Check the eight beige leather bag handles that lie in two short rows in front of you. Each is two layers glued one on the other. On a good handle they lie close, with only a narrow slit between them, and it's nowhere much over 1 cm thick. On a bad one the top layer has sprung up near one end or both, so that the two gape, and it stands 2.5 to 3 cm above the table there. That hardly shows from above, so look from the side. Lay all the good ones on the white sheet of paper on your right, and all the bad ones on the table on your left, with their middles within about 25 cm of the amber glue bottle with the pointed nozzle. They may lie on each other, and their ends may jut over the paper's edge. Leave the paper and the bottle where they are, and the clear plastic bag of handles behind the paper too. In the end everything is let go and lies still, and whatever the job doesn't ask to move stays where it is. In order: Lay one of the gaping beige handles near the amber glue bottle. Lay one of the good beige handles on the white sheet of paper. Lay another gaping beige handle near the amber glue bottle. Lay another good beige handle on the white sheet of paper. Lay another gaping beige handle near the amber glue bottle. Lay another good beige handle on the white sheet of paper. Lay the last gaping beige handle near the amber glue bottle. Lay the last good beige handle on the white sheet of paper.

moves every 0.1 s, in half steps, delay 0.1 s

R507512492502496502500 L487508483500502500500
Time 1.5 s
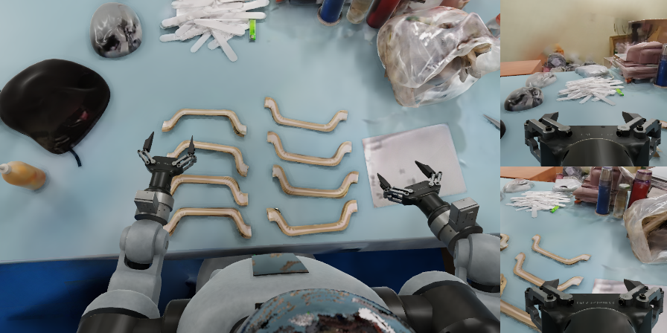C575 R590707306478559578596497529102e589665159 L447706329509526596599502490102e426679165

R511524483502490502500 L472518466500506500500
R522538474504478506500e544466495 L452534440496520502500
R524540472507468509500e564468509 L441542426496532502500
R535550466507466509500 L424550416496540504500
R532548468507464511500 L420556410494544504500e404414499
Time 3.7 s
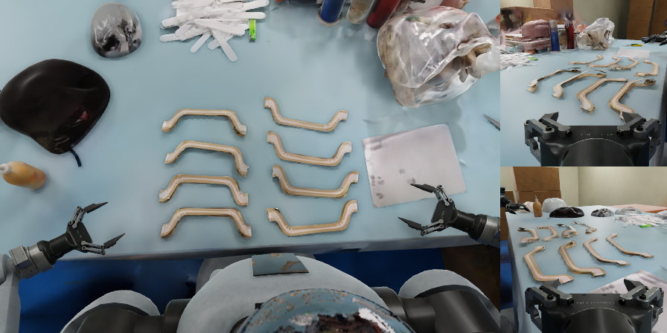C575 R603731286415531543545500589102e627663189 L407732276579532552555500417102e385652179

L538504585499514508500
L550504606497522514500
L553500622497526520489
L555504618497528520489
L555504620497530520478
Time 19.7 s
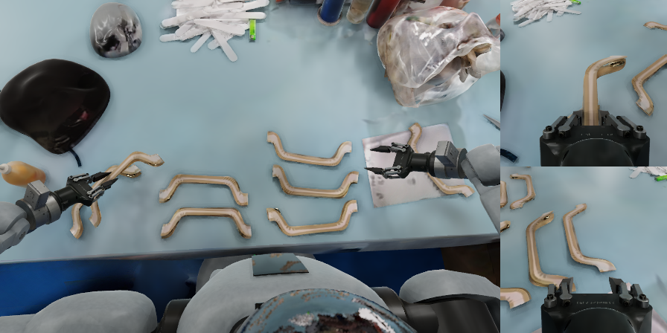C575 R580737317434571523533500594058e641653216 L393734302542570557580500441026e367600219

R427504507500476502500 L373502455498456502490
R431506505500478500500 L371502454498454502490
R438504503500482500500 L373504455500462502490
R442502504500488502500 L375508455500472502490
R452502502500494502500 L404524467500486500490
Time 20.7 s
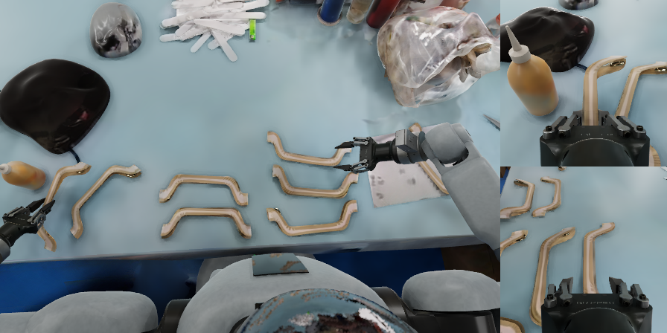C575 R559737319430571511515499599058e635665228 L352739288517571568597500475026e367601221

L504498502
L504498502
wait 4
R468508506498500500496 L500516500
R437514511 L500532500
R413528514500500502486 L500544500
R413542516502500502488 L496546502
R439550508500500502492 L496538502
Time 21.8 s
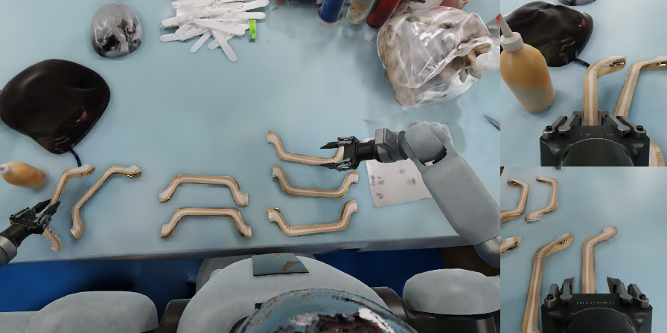C575 R547742321431571511516500599049e631671231 L353746288518571568597499475026e366606221

R470550504 L494530502
R494536504 L492516501500500502518
R498522502 L496508500500500502518
R502512502500500500460 L498502500500500502516
R502508502500500500460 L498502500500500500505
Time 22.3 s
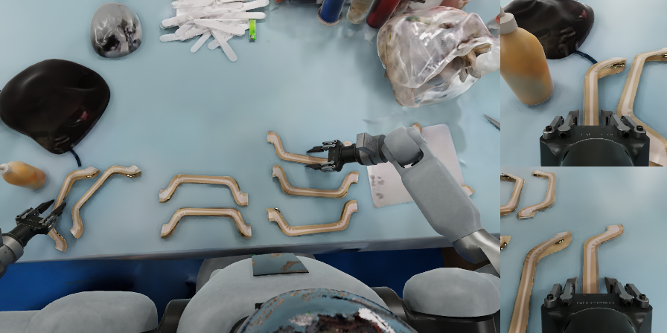C575 R541751322430571511516500599033e626678233 L352751288518571568597500475041e366609221

R502506498500500500467 L500474500
R502506496500500500473 L500446502
R502484496498500500473 L530424498500506502500
R502460496498502498473 L567420493500510500500
R520428497 L611450488498530498500
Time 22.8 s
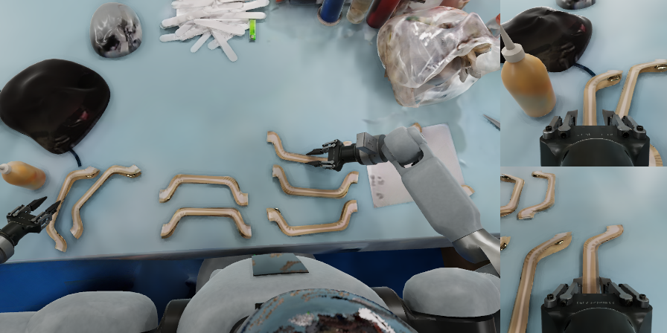C575 R541750322431571511516500599027e626676232 L355739289518571568596502472042e367601221

R534412495502502500490 L633484486498548498500e505478486
R573432489502520500490 L639498492500554496509e499504484
R598456481500536500490e541438401 L631500496500556498509
R618486471498544498490e531436384 L633504496500558498512
R616494472500546498490 L632500500502556498507
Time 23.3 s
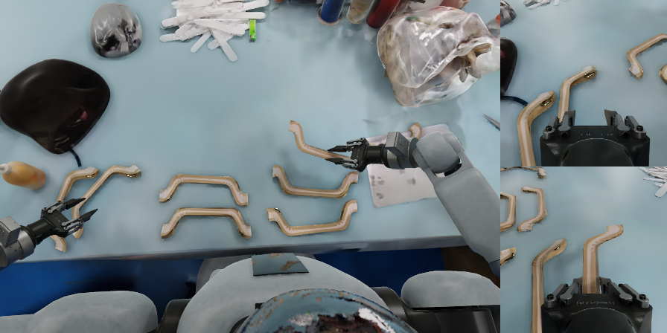C575 R556734320433570524534500594027e634665219 L387736284547572552574500433050e368596219

R619502469498548498490 L633502496502558498509
R616500470498548500490 L635500498502558498506
R616502470498548500490 L634500500502558498500
R618502473500548500490 L635498498502558498500
R614506474500544500490 L633498498502554498500
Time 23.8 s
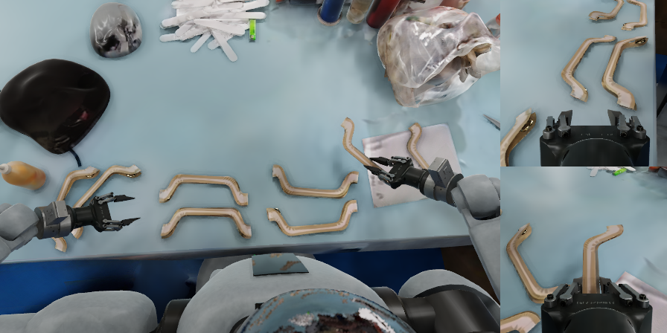C575 R585734314450571549570500571027e632657192 L420738281567572520530499404059e366605219

R610512476500540500490 L630498500502550498500
R577530484500524500490 L610498502502532498500
R545546489500508500490 L590496505504514498500
R520532495 L546498499502506500500
R508512499 L520494501
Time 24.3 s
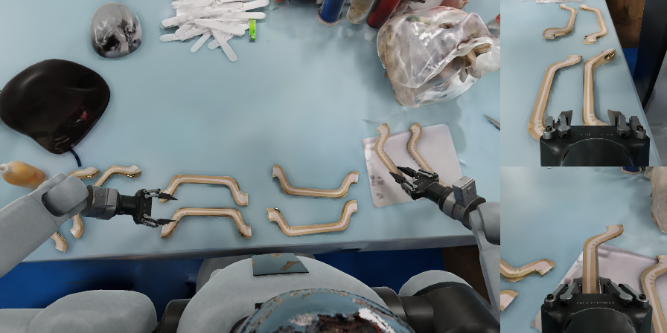C575 R604740310462571559584500555027e624658181 L447738279570571500500499400059e365621221

L498498506
L498500504
L498500504
L498500504
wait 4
R500520500 L522504502
R500540500 L546510501
R502546498 L572514497500502496489
R502540500 L579520496500502498489
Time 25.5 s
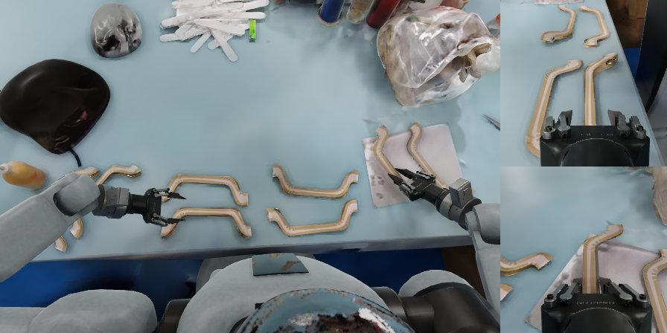C575 R605745310461571559583499555027e624660182 L453740280570572500500500400058e366626222

R502524500498502500516 L569536495500502498488
R502512498498502500516 L559546494500502498493
R502504500500500500514 L531546494
L514538495
R500490500 L502530496
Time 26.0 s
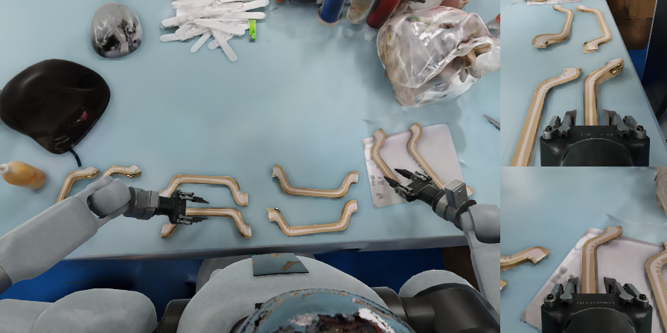C575 R605750310462571559584500555041e624661183 L466748280570571500499501400045e368639224

R500480500 L502522494
R500466500 L498514494498500500460
R498458498 L500510494498500500460
R489452491 L500508494498500500466
R481450483 L498508494498500500477
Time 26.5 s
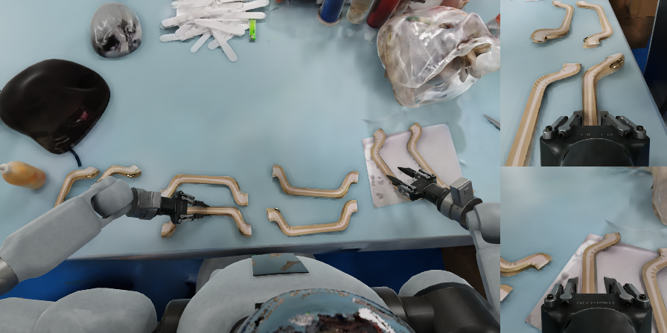C575 R605743310462571559584500555042e625659182 L467751280571571500498501400024e369641225

R466458469500486500500 L498482494498500500477
R459468461500476500500 L498456494498500502477
R463484461500472500505 L478424496500498500490
R463494463500470500505 L464406501500496498490
R467500463500470498507 L421434504500482500490
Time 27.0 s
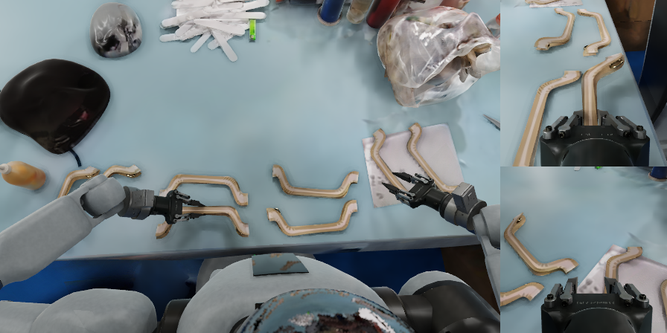C575 R596735302452571552573500568044e626652179 L463741280570571500500500400024e367632223

R467504463498470498505 L399460507500470500490
R465506461498470500506 L374492499498458502490
R465506461500470500500 L374502501498454500490
R465508459498470500506 L370510494496452502490
R463506461498470500505 L370508500498450502490e513428515
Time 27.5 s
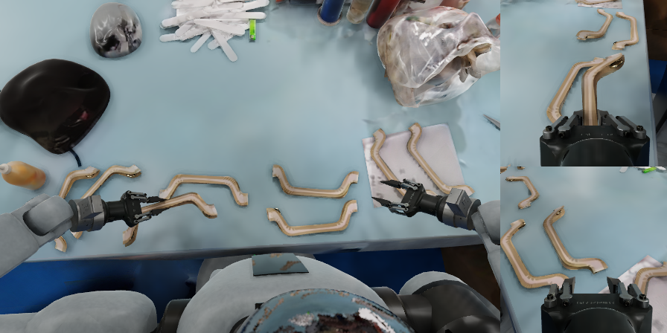C575 R585735292439571535549500587053e632647184 L433733284566570527537501407024e367603219

R465506463498470500506 L370508498498450502490e513442519
R463506463498470500500 L370508498496452502490
R464504465500468500500 L370508498496452502490
R462504465500468500500 L368508498498452502490
R462504465500470500500 L368506498498452502490
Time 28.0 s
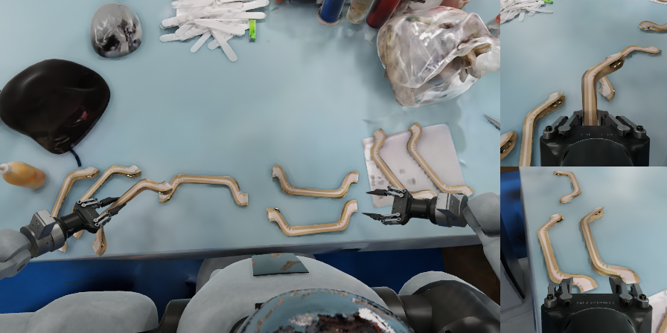C575 R577736284432571519526500596059e637644190 L404733286551570550570500429024e369593221

R463504463500470500500 L368506498498452502490
R461502463500468500500 L370504500498452502490
R461502463500468500500 L370504498498452502490
R460502465500474500500 L374502501500462502490e497510482
R462502465500478500500 L376502501500472502490e495516480
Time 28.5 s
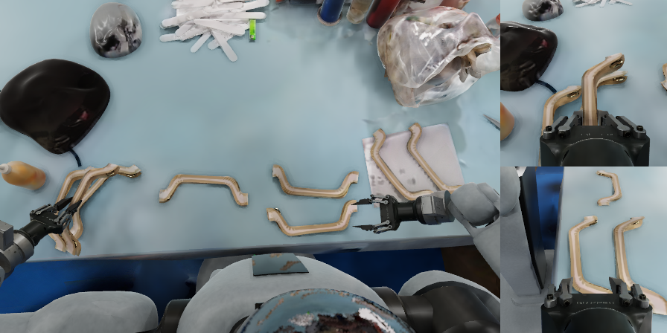C575 R568737275430571500500500600059e641642198 L372734288525571566594500465024e369592221

R466502469500486500500 L396506502500484502490
R472500474500494500500 L414506502500494502490
R483500487 L452504500
R492500493 L478502496
L498502496
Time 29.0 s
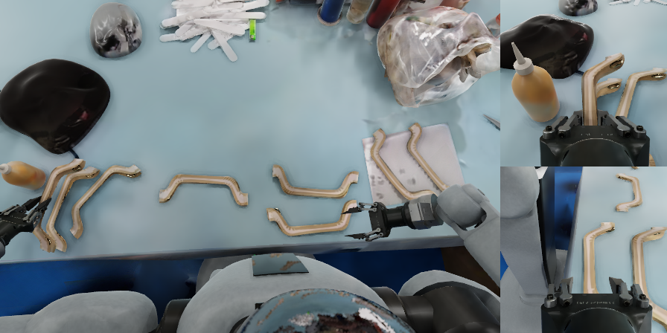C575 R562737269430571494491500600059e642642200 L352734289517571569597501475024e368596219

L500502496
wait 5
R466506498500500500495 L500520500
R434514495500500500495 L500540500
R412528492500498502486 L500546498
R410542493500498502489 L496538498
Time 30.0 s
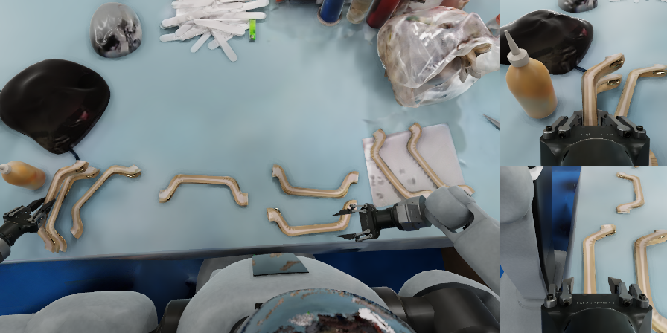C575 R554740268431572494492500600054e641645201 L353739289518570569597500475024e367600219

R436548495500498504492 L494522498498500502519
R464546499 L496510498498500500519
R492538501 L496502500500500500517
R498522502 L498500500500500500506
R502512502500500500460 L500472500
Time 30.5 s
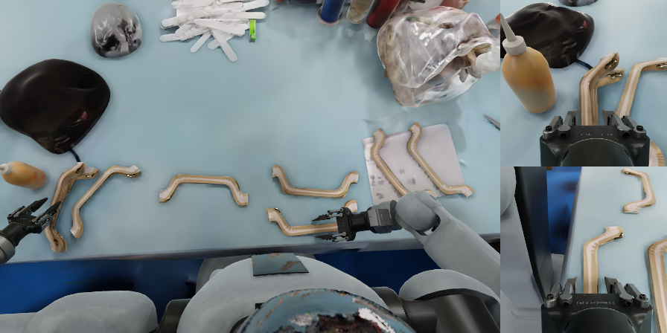C575 R543751267430571494491500600044e636657203 L352743289518571568597500475041e367601219

R500508502500500500460 L502444500
R500506498500500498467 L538430503500502502500
R502504496498500498476 L582432506500504500500e522424478
R502490496498500500477 L626462509500512496500e516450477
R502478496498500500477 L640488508502518496500
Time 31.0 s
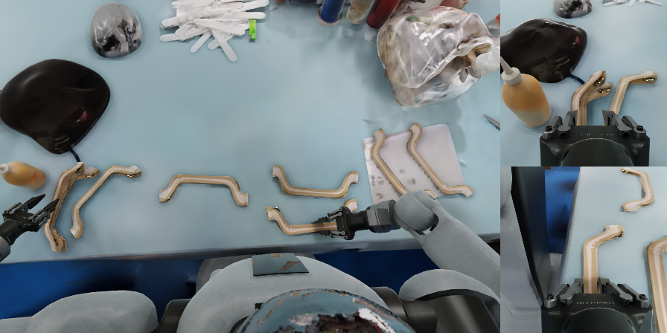C575 R543751268430571494491500600024e636658203 L361730289518572567596502473041e369590217

R504458500 L648504507500526496500
R504446502 L642502508500532498500
R517440511502502500490 L638504508500534498500
R531440518500504500490 L638506508500534496500
R550454532500516498490e508458477 L638504508500534498507
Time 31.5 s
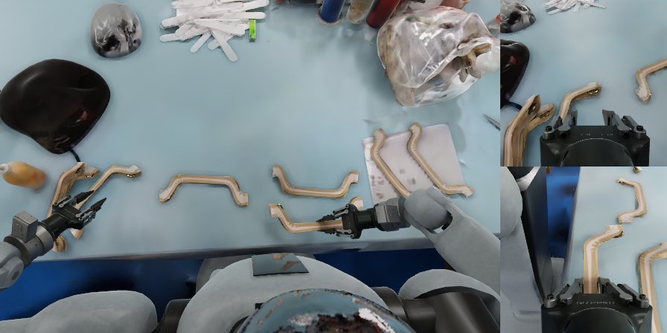C575 R545740269429570495493500600024e639650202 L395731290535571560586501449041e370590217

R559470538500526498490e495470454 L636504508500534498507
R561486539500534500490 L640502508500534498509
R563494543500536498490 L638502510502534498505
R565500541500538498490 L637500512502534498506
R565500543500538500490 L635502512502534498500
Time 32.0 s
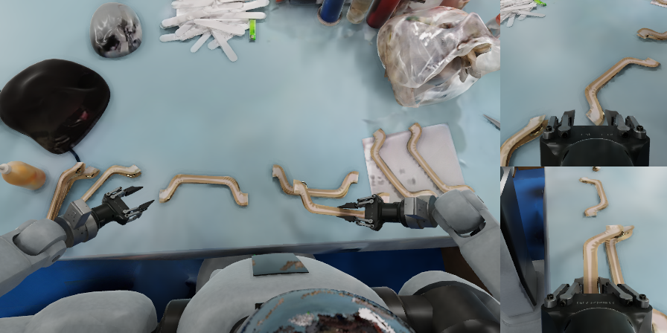C575 R559734279431571513518500598024e638645192 L429733291552572546566500425051e367599218

R565500541500538500490 L637498512502534498506
R567500545500536500490 L636498510500534498505
R565500543500536500490 L635498512502534496506
R567502545500538500490 L635500514502534496500
R563500543500538500490 L633500512502534498500
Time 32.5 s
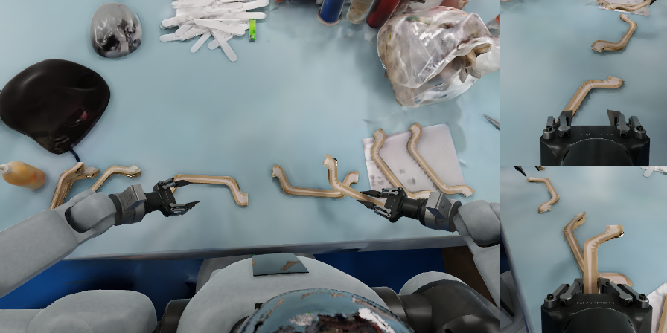C575 R575734290439571535549500587024e631647182 L462735292564572527540499408059e366623222

R565500543500536500490 L631498514502532498500
R563498543502536500490 L629500514502532498500e545642547
R565498545502538500490 L629504514502534500500e560640561
R563498545500536502490 L629504514500532498500
R565498547500534500490 L627504513500530498500
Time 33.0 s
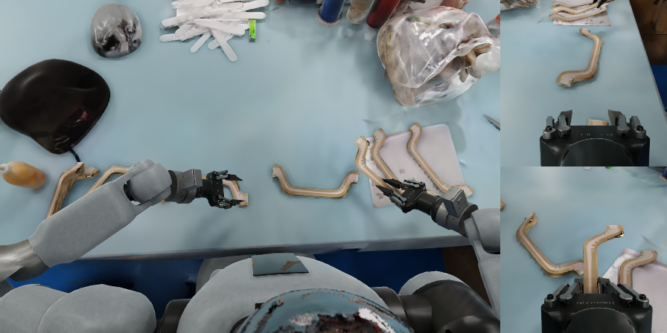C575 R593734302455571554577500564024e625653177 L500736294571571505507500400060e378658237

R561502545502524500490 L624508511500524500500
R553506540502512500490 L622508511500520502500
R540518529 L600508507500512502500
R525524518 L580508508
R510518507 L538510505
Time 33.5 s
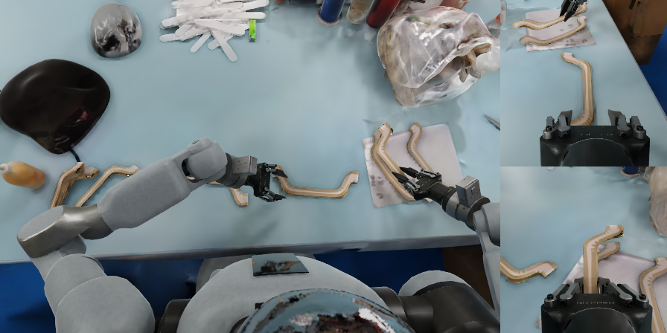C575 R604737309462571559584499555024e624657179 L526737296570571494492500400060e395674254

R504506504 L512502503
L496504506
L498502504
L498502504
L498502504
hold
